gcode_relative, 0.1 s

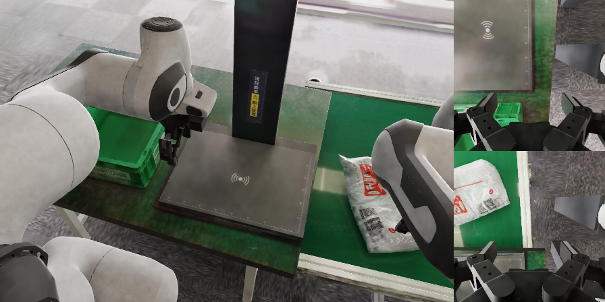R 338 -234 309, 2 0 -100, -100 -3 -2, 85. L 340 270 305, 1 2 -100, -100 -5 -1, 85. Camera -134 -19 939, 61 22 -76, 34 -94 0

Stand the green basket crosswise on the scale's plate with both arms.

T1 G91 G1 X1.0 Y14.2 Z-4.1 A0.7 B0.3 C0.4 S84.9
T2 G91 G1 X5.9 Y12.9 Z-3.9 A-0.2 B-0.3 C2.7 S84.9
